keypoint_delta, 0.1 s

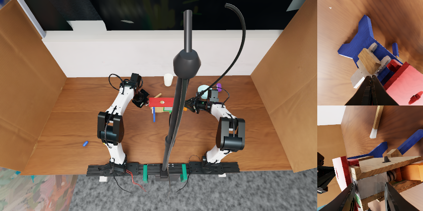R 176 833 554, -82 43 37, 39 90 -17, 29. L -68 820 558, 41 89 21, 62 -44 65, 0. Camera 995, 1 84 55, 100 -1 0

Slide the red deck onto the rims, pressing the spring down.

R501503501501502498497494499 L506501501499500500499500500
